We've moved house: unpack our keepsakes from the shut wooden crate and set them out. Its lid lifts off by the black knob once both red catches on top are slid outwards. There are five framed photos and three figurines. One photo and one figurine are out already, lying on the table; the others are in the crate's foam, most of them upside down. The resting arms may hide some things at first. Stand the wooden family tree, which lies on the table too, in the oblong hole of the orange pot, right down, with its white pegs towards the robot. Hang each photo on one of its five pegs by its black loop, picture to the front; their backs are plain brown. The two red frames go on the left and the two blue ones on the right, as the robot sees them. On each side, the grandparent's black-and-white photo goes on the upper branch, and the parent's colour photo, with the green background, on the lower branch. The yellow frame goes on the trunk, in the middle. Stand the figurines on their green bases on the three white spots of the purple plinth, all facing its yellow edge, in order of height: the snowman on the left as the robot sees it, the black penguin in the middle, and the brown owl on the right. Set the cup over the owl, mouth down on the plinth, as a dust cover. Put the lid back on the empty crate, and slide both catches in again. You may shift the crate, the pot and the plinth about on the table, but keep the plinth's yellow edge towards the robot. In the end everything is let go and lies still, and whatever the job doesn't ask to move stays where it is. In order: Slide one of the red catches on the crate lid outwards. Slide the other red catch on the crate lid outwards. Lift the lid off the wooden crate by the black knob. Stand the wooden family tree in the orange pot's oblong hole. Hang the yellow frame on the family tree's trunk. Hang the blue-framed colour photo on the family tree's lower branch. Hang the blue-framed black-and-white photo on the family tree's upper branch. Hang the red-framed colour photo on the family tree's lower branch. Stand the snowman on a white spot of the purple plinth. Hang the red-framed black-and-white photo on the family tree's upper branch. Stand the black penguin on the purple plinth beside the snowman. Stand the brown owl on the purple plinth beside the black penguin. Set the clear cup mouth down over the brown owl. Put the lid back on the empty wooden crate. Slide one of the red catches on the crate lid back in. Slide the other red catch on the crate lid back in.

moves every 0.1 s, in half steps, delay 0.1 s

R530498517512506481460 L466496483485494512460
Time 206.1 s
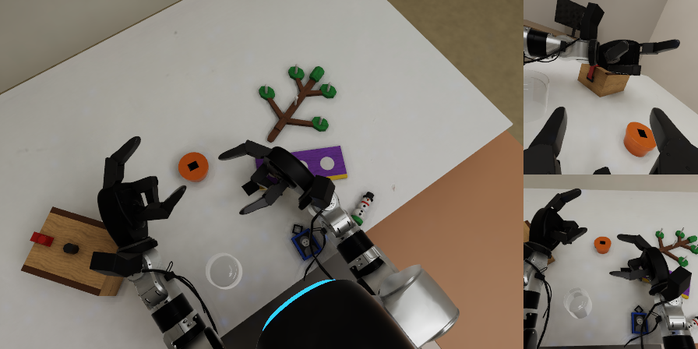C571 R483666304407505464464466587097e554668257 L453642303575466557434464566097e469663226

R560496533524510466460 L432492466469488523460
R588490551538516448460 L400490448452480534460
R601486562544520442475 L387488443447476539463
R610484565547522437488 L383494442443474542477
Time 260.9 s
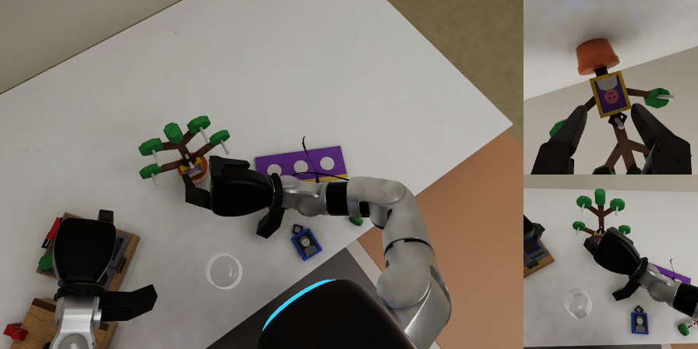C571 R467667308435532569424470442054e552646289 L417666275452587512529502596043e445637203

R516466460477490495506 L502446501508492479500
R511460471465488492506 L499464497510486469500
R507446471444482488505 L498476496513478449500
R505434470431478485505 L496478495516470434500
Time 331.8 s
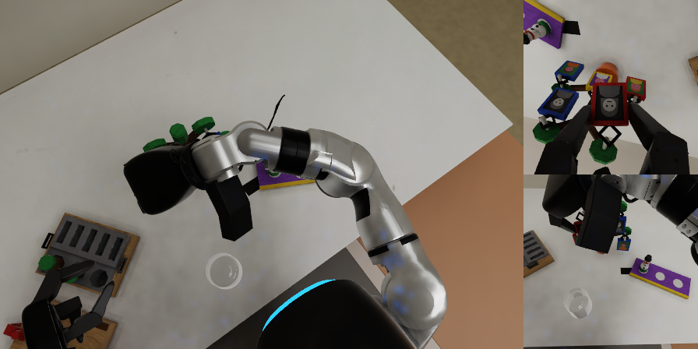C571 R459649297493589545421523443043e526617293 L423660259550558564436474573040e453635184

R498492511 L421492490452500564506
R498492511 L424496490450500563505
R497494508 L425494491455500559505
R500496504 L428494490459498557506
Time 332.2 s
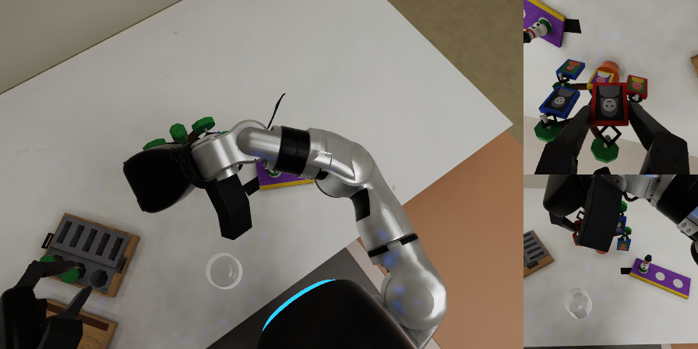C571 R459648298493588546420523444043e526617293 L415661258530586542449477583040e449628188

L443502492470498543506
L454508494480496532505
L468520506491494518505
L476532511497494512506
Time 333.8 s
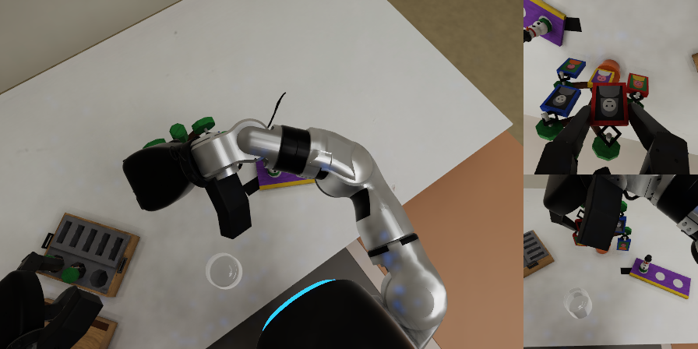C571 R459648299493588547420523444043e526617293 L407668259510596527453480586040e446630193

L503504499498500499506
L502502501500500500505
L503502499500500500505
R495504508508502505500 L502508501500502500506
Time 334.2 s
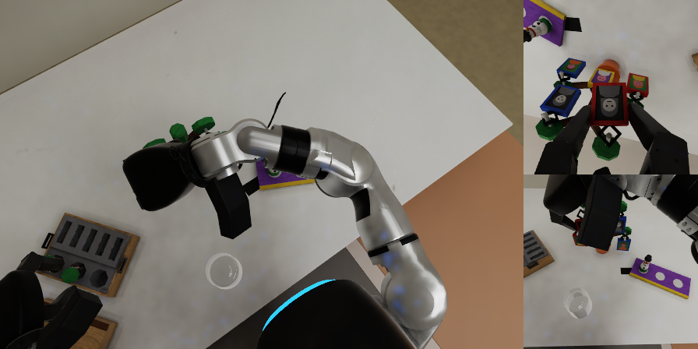C571 R459648299493588547420523444043e526617293 L407668259510596527453480586040e446630193

R490508515515504510500 L499514502499502497506
R487508520514504509500 L498516503498502499505
R487506520508502503500 L500516500498502499505
R490508520 L501514498497500501506
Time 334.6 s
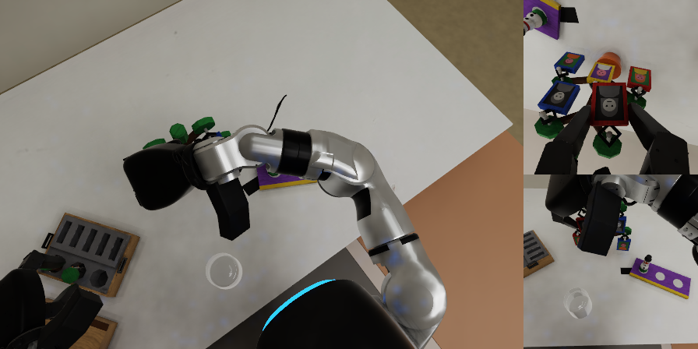C571 R457649302490585552418523448043e526618293 L407670260511596527453481586040e446631194

R494506513 L502508501498500499506
R494502510 L502512501498500499505
R492500509 L502516504500500500505
R492502512 L502520504500500500505
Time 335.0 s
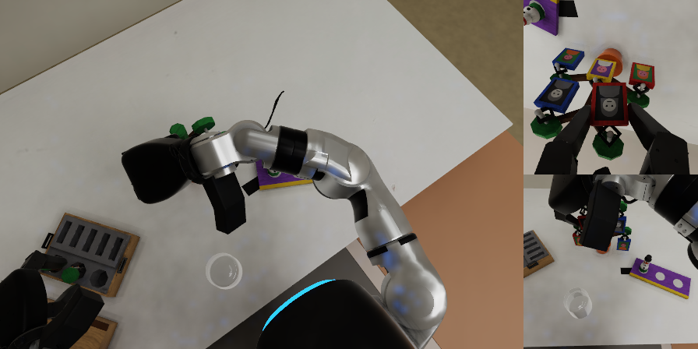C571 R456649304491585553418523448043e525617292 L407671260511596527453481586040e446632194

R493502515 L501518506499500502505
R495502508 L501512503499500502506
R498502503 L500508500499502502506
L500504500500500500505
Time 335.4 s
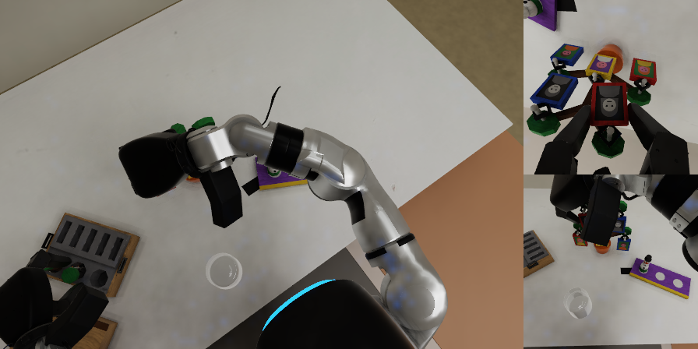C571 R455649306491585553418523448043e523617292 L407673260511596527453481586040e446633195

L500504500500500500505
L502504501500500500505
L502504501500500500505
L500504500498500499506
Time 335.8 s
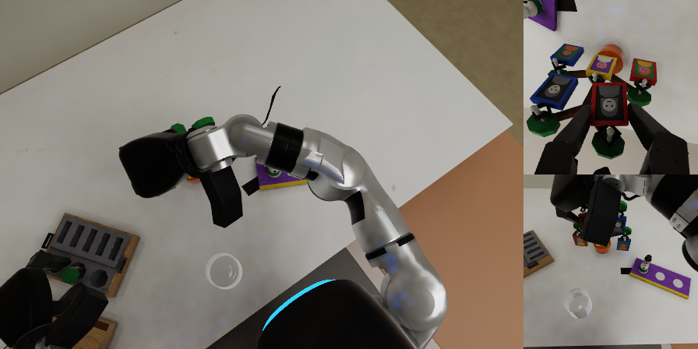C571 R455650306491585553418524448043e523617291 L407673260511596527453481586040e446634195

L500502500498500499506
L500502500500500500505
L500502500500500500505
L500500500500500500505
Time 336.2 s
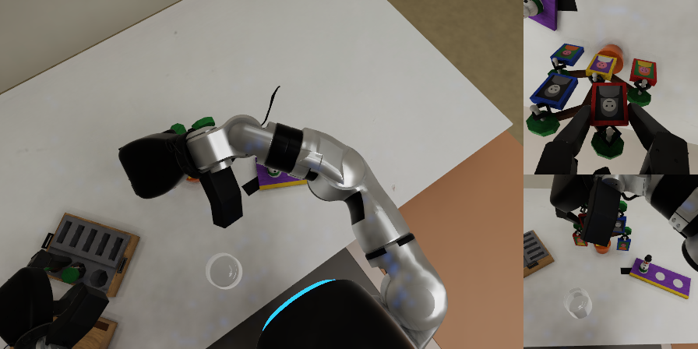C571 R455650306491584553418524448043e523616291 L407674261511596527453481586040e446634195

L500500500500500500505
L500500500500500500506
R500500500500500500523 L500500500500500500477
R500500500500500500523 L500500500500500500477
R500500500500500500515 L500500500500500500486
R500500500500500500511
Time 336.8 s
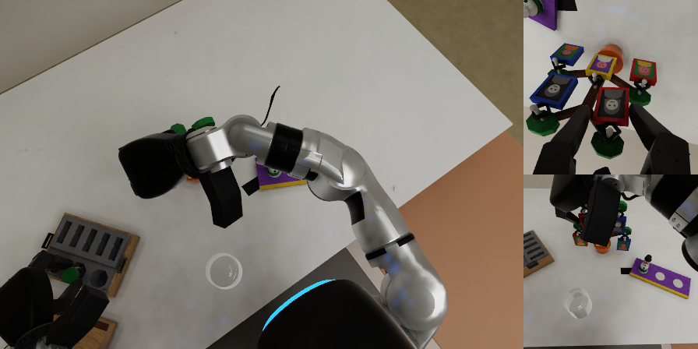C571 R455650306491584553418524448050e523616291 L407674261511596527453481586027e446634195

R500500500500500500509
R500500500500500500508
R500500500500500500507
R500500500500500500506
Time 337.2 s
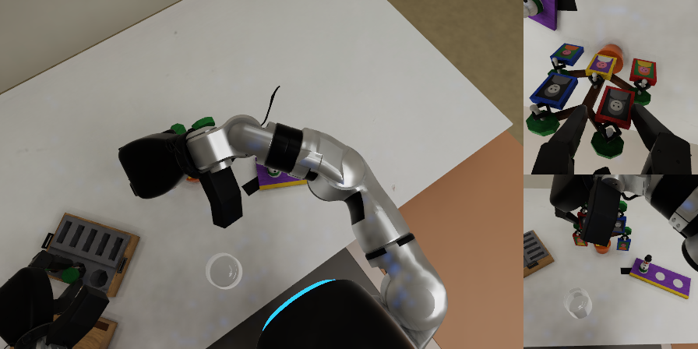C571 R455650306491584553418524448053e523616291 L407674261511596527453481586027e446634195

R504472483500500500506
R506444468500500500506
R507440462493500503506 L500464500
R508450469490502505506 L501428498
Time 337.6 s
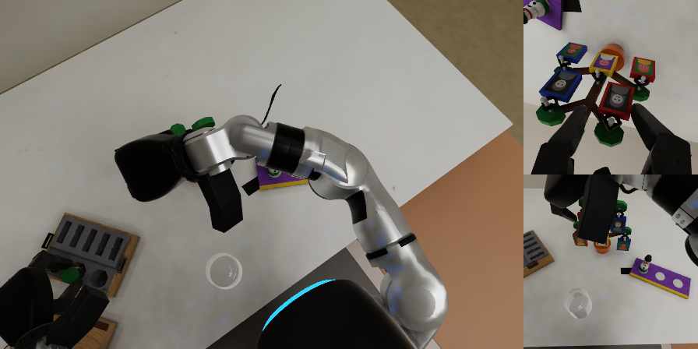C571 R456643302491584553418525448054e524615292 L407673260510596526453481586027e446632195

R519468486472510506506 L506412502
R524474496460512508506 L510416506504504498500
R532478501440518512505 L522434509509512496500
R538480507430522513505 L530446509512518496500
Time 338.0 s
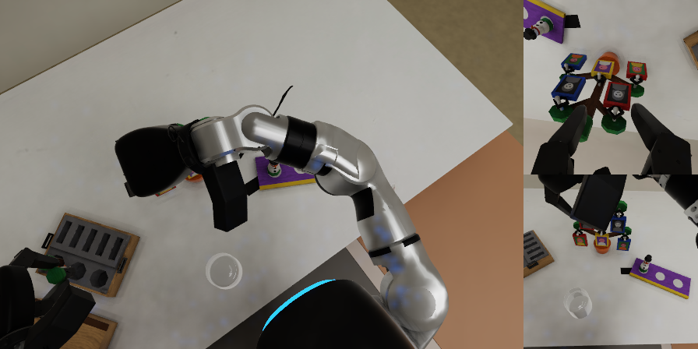C571 R460638301491593536414511450054e527614293 L408659260511596526455481587027e446624193

R542480508425524514506 L564436519524538496500
R542480508425524514506 L589418528535552496500
R542482508423524513505 L614408541544564497500
R543484506423522513505 L623404552549566501500
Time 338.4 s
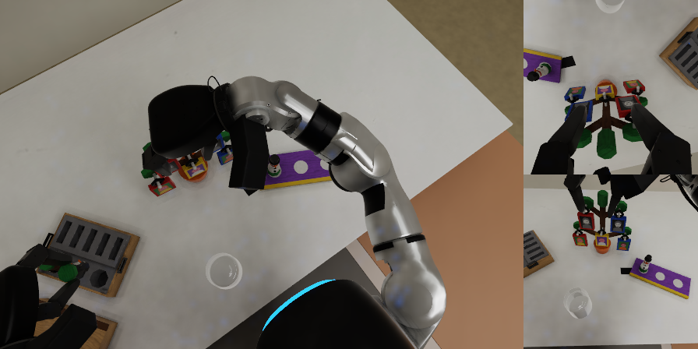C571 R468637303487599493407486466054e534619296 L421651262523591535477470593027e448622190

R543486506423522513505 L630420552548564502500
R543486506423524513505 L634440547544560502500
R543488506423524513505 L635458545541558502500
R544490505425522514505 L635470545538556503500
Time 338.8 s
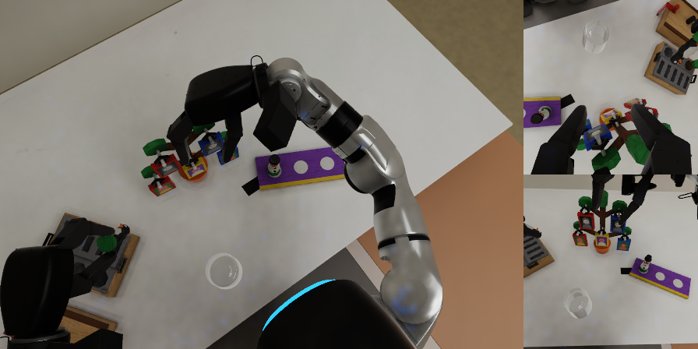C571 R476637306477585452405470494054e542626296 L443638272536579549512444582027e447627193

R544492505427520515505 L635482545536554504500
R546492506427520515505 L635492545533550507500
R548494507427520518505 L635500548532548509500
R550496508427520518505 L636504551532546509500
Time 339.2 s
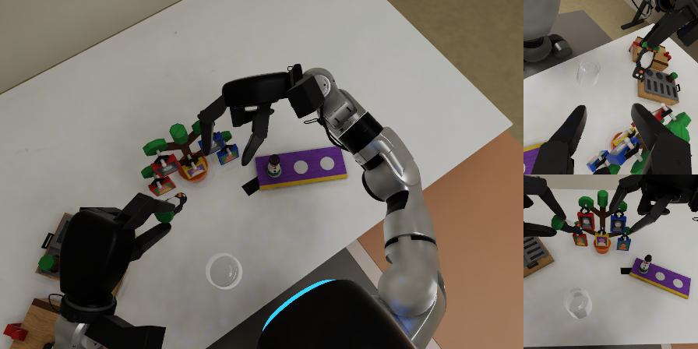C571 R484639308462553424408468523054e551634295 L466633282549568554537428558027e445637203

R551500509429520522505 L617506543528538508500
R553504510430520524505 L599510534522532507500
R552508512435520525505 L556510519511518505500
R550508511441518526505 L529506507504510500500
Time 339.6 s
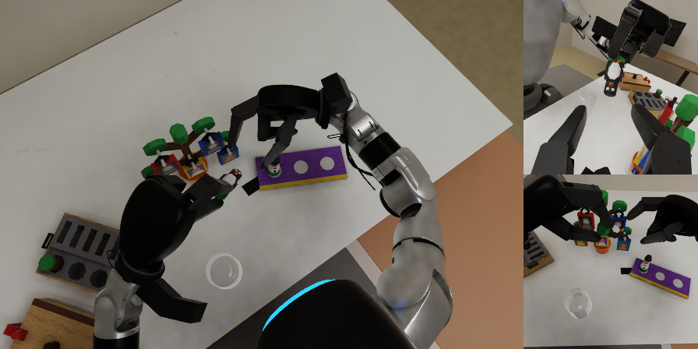C571 R493643310446511416417475550054e559642290 L483634289557563553550422539027e447644215

R531502500458514521505 L511502498
R515496491473508516505 L511496498
R492490471487502509505 L511496498
R479488458495500504505 L508496498
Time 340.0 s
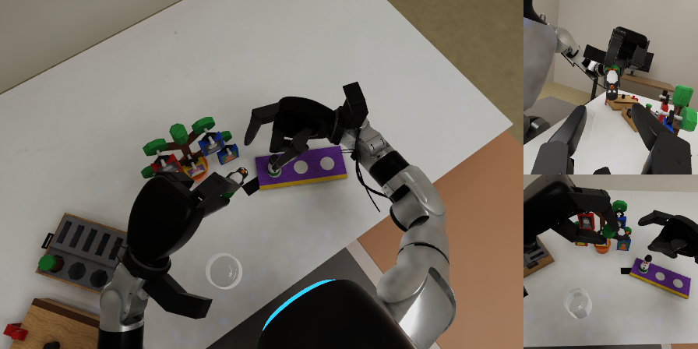C571 R497644310439489421424479562054e564647286 L484635289557563553550422538027e447645216

R482490465499498502505 L507496497
R494492480501498503505 L506496499
R502496494502498501505 L503496499
R504498493500498500505 L503496499
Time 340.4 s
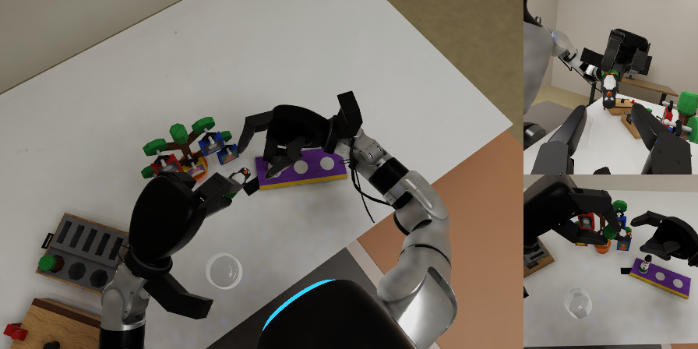C571 R494643307439488421424479562054e565648284 L484635289558562552550422538027e447645217

R504498493500498500505
R504498493500498500505
R502498497502498501505
R501500498500500500505
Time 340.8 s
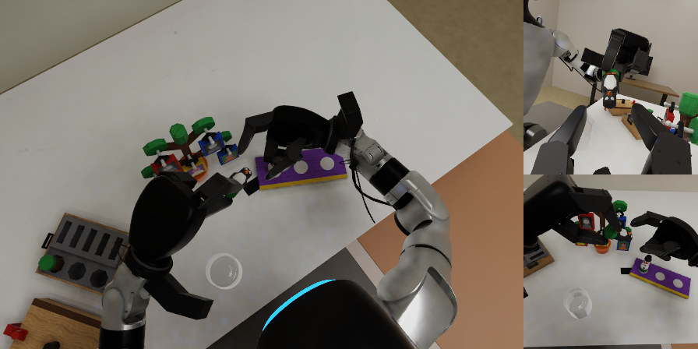C571 R494643306440488421424479561054e565648284 L485634289558562552550422537027e447645217

R501500498500500500505
R500500500500500500505
R500500500500500500505
R500500500500500500505
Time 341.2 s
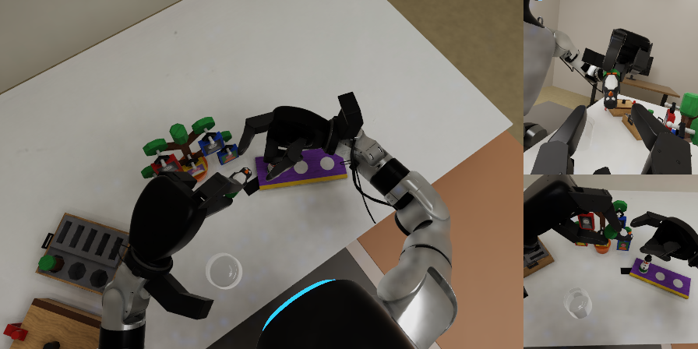C571 R494643306440488421424479561054e565648284 L485634289558562552550422537027e447645217

R500500500500500500505
R500500500500500500481
R500500500500500500481
R500500500500500500488
hold
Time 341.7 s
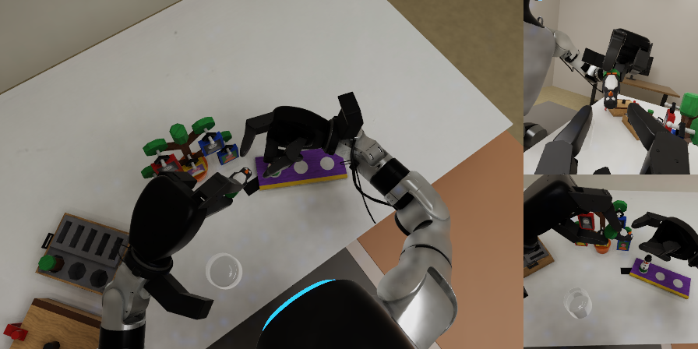C571 R494643306440488421424479561040e565648284 L485634289558562552550422537027e447645217

hold
hold
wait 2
R494498491
R489496484
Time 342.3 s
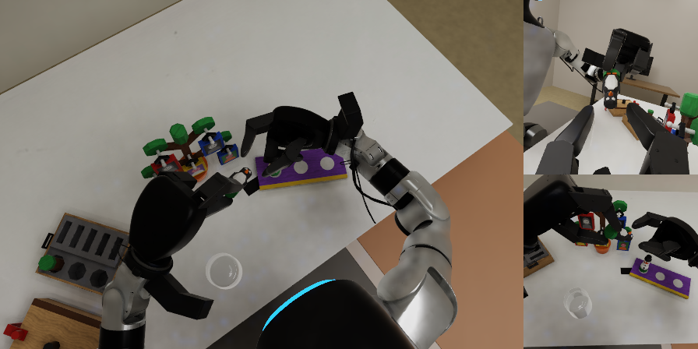C571 R494643306440488421424479561040e566648284 L485634289558562552550422537027e447645217

R485496479498502499500
R487496480
R489496484
R491496485
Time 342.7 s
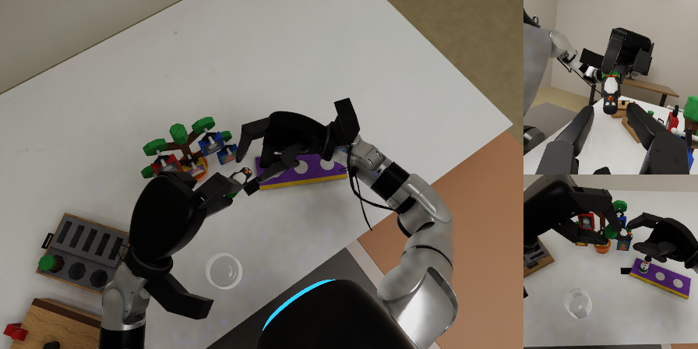C571 R492642302439488422424479562040e566648283 L485634289558562552550422537027e447645217

R491498485
R489500484498500499500
R493500489
R495502492
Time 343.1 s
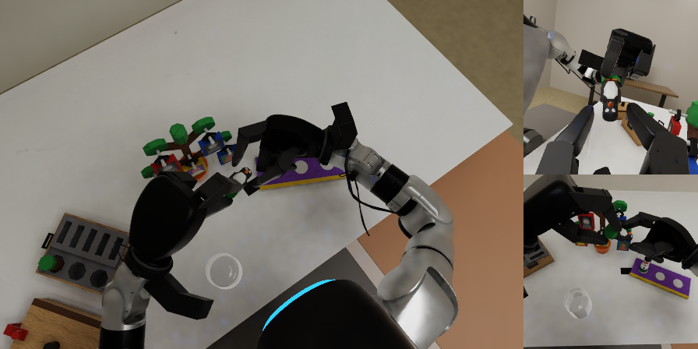C571 R490641300439488422425479562040e567648283 L485634289558562552550422537027e447645217

R498504496
R499504497
R499504497
R499504497
R499504497
R499504497
R498502499498500499471
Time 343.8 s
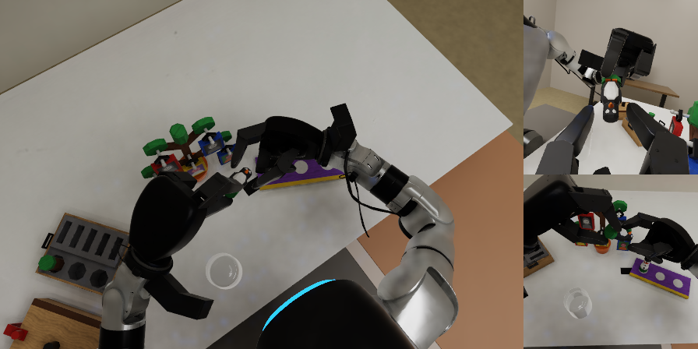C571 R490641300439488422424480562035e567648283 L485634289558562552550422537027e447645217

R498500499500500500471
R498500499500500500482
hold
hold
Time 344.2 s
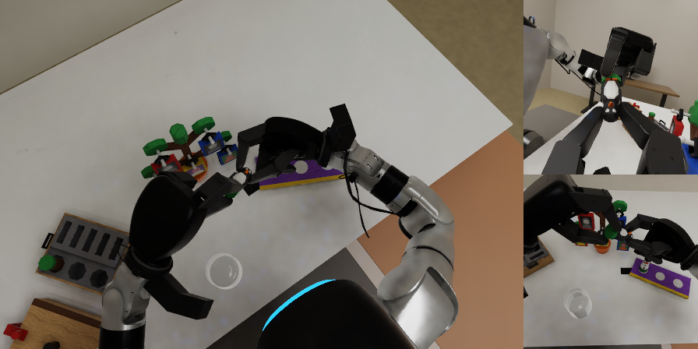C571 R490642300439488422424480562017e567649283 L485634289558562552550422537027e447645217

hold
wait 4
L500500500500500500525
L500500500500500500525
L500500500500500500517
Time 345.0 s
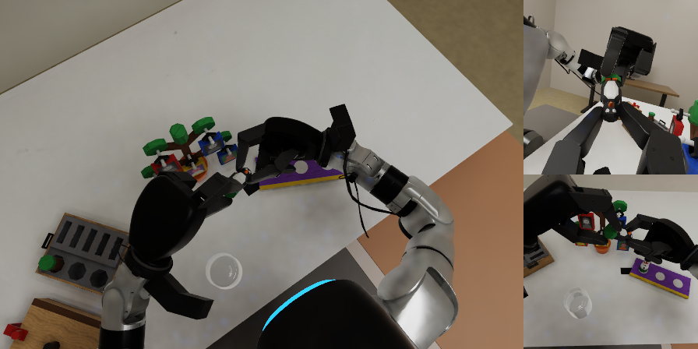C571 R490642300439488422424480562017e567649283 L485634289558562552550422537033e447645217

L500500500500500500512
L500500500500500500509
L500500500500500500508
L500500500500500500507
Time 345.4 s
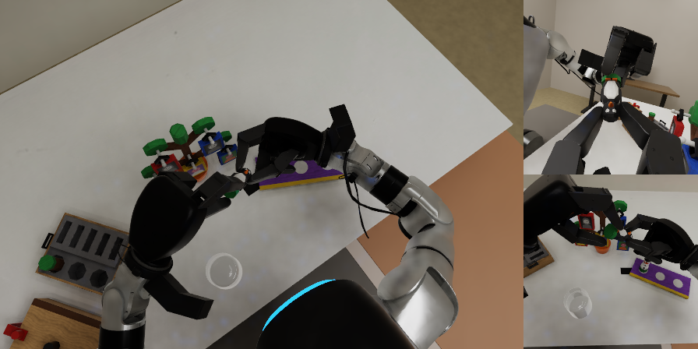C571 R490642300439488422424480562017e567648283 L485634289558562552550422537038e447645216

L500500500500500500507
R519500515519498493500 L480480483500500500506
R536500525539496487500 L460460465500500500506
R554504541559496481500 L455458462500498500506
R562504549571496478500 L462468471498496499506
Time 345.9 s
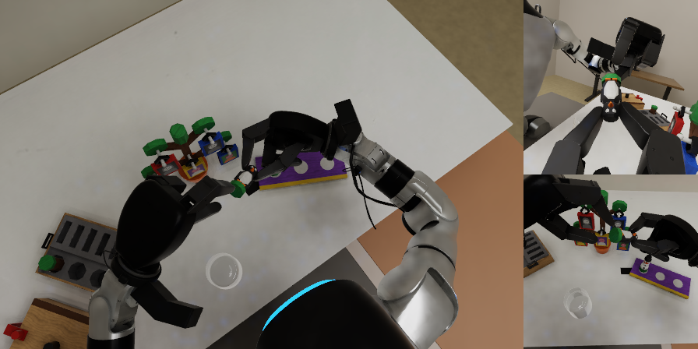C571 R495642303441507419421474555017e568644285 L479630285557563552551423538039e445641212

R562508549574494476500 L449494480488482500506
R559512545575494474500 L431512482481472500506
R556518543575496474500 L400532479470454502506
R553520540575496474500 L376540478462442504506
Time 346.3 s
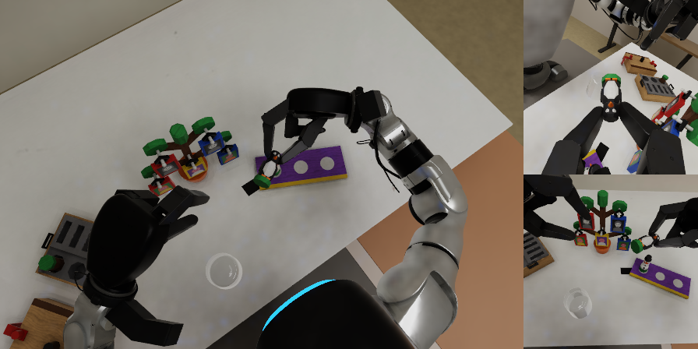C571 R505643310450550429414465536017e569638287 L468633281548570552544429555039e444634204

R546522536573496475500 L363544477459436505506
R541522533571496478500 L360538478461436506506
R537524531571494478500 L354542476461434506506
R536524530572494477500 L350544476458432506505
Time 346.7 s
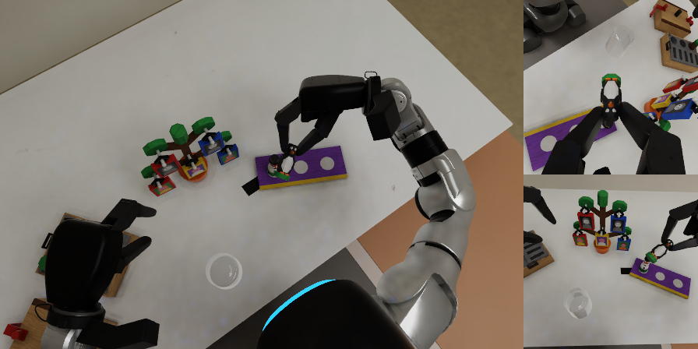C571 R512648314463582457407466515017e571634287 L446642276527586544521451584039e445626195

R534530529574496476500 L346548474458430506505
R532534525574494476500 L346554471455430507506
R523536519576492477500 L342562466451428507506
R518536521578492478500 L340566460448428507505
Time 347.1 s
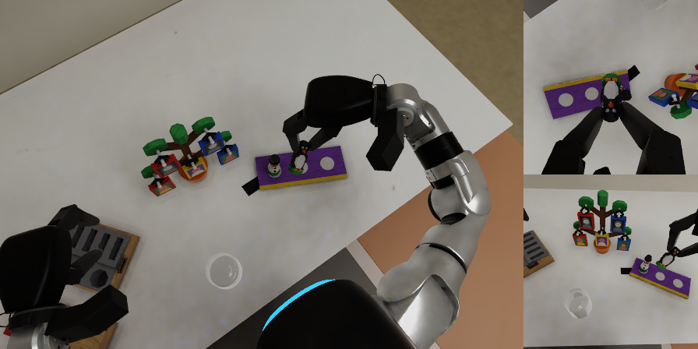C571 R517655318478598496402478498017e575633285 L422649273510595529487473595039e444624198

R513538517579492477500 L353566456450432508505
R508536517581494478500 L364562454452438508506
R501532517566496485500 L399554457465454506506
R500526519553498491500 L431548463475470506505
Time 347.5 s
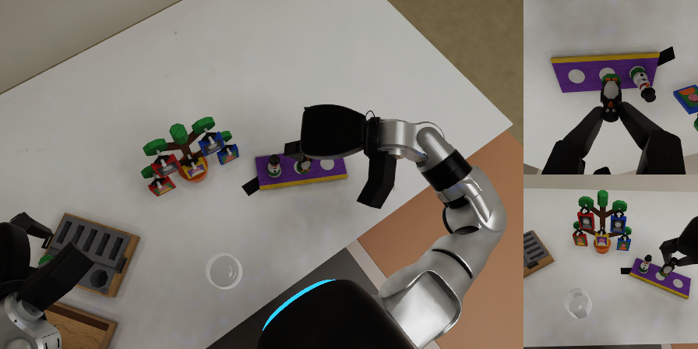C571 R519665318491591540401497485017e580637279 L400660269502600505454496589040e442628208

R501536517532500494500 L459554472485482505505
R504554512517502496500 L475556484492490505506
R504538509506504499500 L481536488496494507506
R506522506 L486516489497496505505
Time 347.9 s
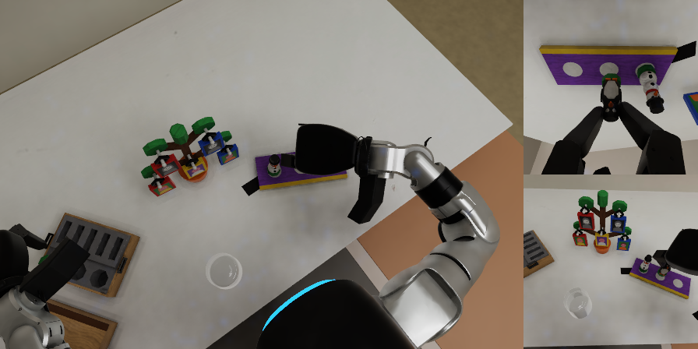C571 R518672319492587549401500483017e580641276 L397668268502600501450500586040e442631211

R507508507 L488502490497498505505
R506506506 L489502491497498505506
R504504505 L491502492497498505506
R505502503 L489500491498498503505
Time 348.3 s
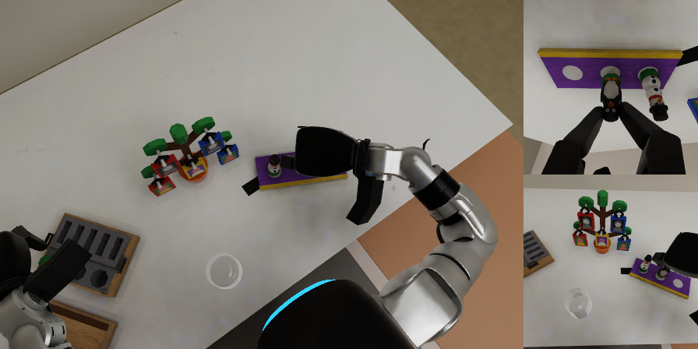C571 R519672319493587549401501484017e580642276 L397668267501600501450500586040e442631211

R503502502 L493500493498498503505
L494500494499498502506
L497498498499498502506
L498498499500500500505
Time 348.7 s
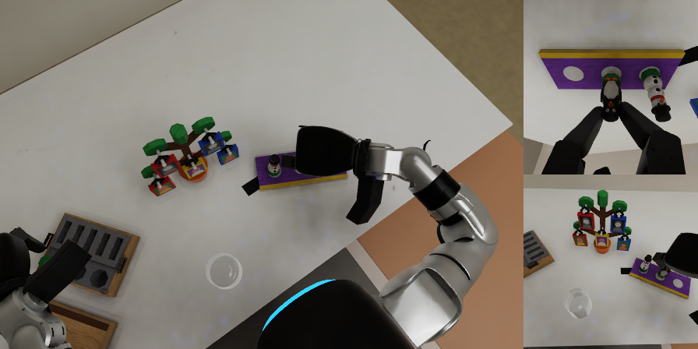C571 R519673320493587549401501485017e580642276 L396669267500600500449500586040e442631211

L498498499500500500505
L500498500500500500506
L500498500500500500506
R500504500 L500498500500500500505
R499510502501500498500 L500498500500500500505
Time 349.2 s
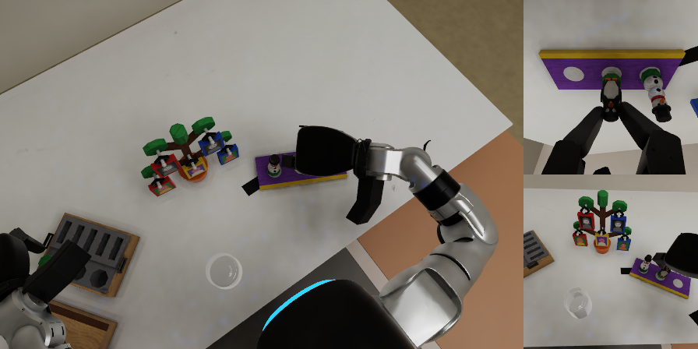C571 R519673320493587549401500485017e580642276 L396668266500600500449500586040e442631211

R499516502 L500498500500500500506
R502514501500500496500 L500500500500500500506
R500514500 L501500503502500501505
R500516500 L501500503502500501505
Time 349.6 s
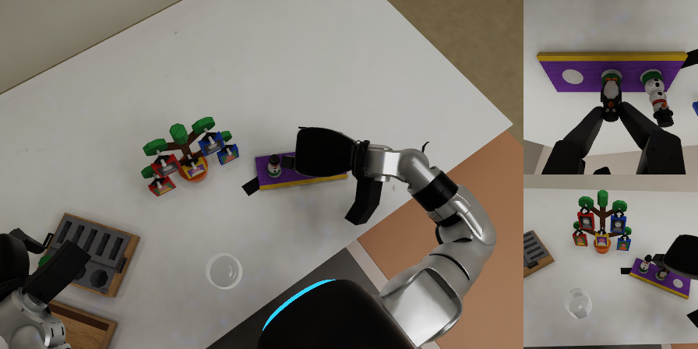C571 R519675320494587549401501485017e580643275 L396668266500600500449500586040e442631211

R499518502 L501500503500500500506
R499512502 L500500500500500500506
R500508500 L499502497500500500505
R501508498 L501502498500500500505
